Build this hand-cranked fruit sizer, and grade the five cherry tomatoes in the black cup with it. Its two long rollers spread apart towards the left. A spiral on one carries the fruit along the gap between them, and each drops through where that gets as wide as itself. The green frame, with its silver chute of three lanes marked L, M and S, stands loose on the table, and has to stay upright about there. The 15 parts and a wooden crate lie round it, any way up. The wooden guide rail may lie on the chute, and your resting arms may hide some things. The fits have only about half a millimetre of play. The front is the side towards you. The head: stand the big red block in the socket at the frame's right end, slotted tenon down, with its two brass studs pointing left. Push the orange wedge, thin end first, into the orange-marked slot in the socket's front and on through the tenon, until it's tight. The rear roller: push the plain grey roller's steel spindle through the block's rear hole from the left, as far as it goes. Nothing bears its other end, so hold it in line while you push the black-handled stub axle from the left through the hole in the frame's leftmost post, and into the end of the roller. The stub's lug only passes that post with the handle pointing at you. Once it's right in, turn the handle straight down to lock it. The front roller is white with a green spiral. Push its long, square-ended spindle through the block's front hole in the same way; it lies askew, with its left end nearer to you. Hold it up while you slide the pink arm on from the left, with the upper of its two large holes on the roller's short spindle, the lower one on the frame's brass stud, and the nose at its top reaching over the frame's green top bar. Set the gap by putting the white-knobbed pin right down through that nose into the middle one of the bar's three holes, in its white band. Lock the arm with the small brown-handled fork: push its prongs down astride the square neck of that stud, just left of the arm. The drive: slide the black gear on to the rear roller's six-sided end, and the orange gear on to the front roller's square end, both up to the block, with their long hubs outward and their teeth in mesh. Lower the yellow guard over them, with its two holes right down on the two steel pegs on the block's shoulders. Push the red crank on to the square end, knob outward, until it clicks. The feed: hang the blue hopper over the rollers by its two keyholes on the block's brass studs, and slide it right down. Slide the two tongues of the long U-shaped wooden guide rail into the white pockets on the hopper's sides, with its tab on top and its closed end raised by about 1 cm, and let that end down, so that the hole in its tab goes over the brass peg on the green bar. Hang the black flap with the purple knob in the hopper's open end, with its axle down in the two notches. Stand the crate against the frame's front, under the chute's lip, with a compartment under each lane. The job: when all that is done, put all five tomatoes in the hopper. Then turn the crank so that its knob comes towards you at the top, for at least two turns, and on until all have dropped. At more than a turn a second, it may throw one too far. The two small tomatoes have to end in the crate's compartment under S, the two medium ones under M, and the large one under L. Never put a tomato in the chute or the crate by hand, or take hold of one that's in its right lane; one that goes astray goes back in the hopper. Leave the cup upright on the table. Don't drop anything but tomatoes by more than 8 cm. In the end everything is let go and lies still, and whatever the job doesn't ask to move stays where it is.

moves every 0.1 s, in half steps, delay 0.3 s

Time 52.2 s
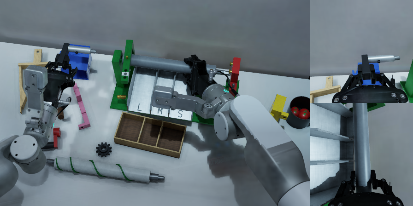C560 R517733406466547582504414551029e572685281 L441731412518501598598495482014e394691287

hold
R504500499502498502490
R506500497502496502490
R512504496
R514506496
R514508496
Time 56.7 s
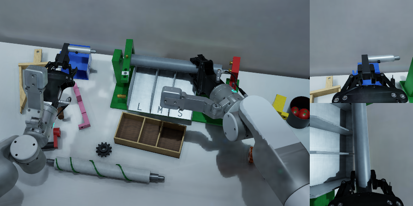C560 R521733407465546582504413550029e574685280 L441731412518501598598495482014e394691287

R488500498
R488500498
R488500498
R488500498
R488500498
R488500498
R488500498
R488500498
R488500498
R488500498
R488500498
R488500498
R488500498
R493500497498498502490
R499498496
R503496495501498504490
R505496495
R503496495
R503496495
R495498495
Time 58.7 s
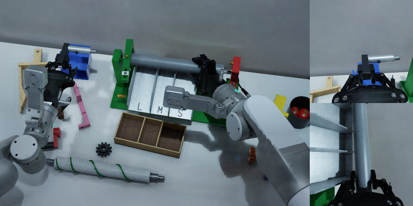C560 R523733406464545582505413550029e575685280 L441731412518501598598495482014e394691287

R489498496
R490498498
R490498498
R490500498
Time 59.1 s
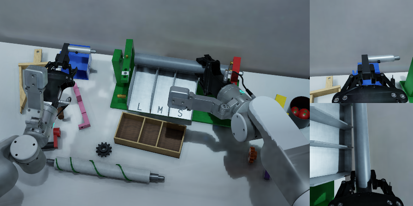C560 R525733406465545582505413550029e576685279 L441731412518501598598495482014e394691287

R488500498
R490498498
R490498498
R491500497
R492500499
R494500499
R494500499
R494500499
R496500499
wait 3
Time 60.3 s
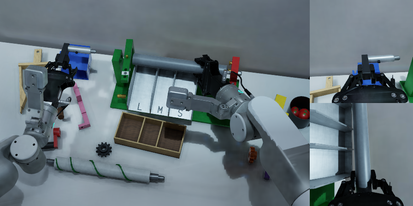C560 R524732406464545582505413550029e576685279 L441731412518501598598495482014e394691287

hold
R508500499500498502490
R512500500
R518500499
R524502500
R522502501
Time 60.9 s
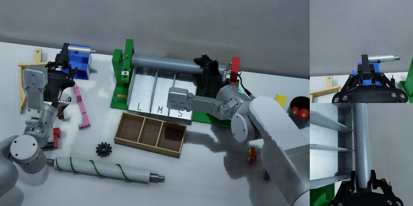C560 R523732405462544581505413550029e576685279 L441731412518501598598495482014e394691287

R516502502
R512502502
R512502502
R512502502
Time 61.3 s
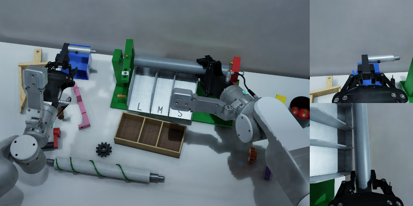C560 R525732405461544581505413550029e578685279 L441731412518501598598495482014e394691287

R512502502
R510502502
R509502503
R506502501
R504502501
hold
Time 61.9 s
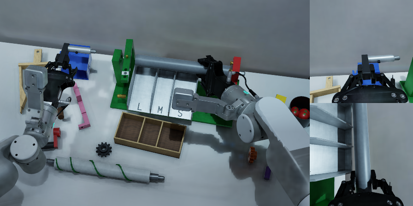C560 R526732405462544581505413550029e578685279 L441731412518501598598495482014e394691287

hold
L514510500
L526518498
L530522496
L521522495
L512516496
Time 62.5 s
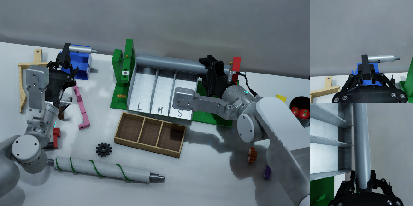C560 R526732405462544581505413550029e578685279 L443732412518501598598495482014e395691288

L512510496
L512506496
L516506496
L516506496
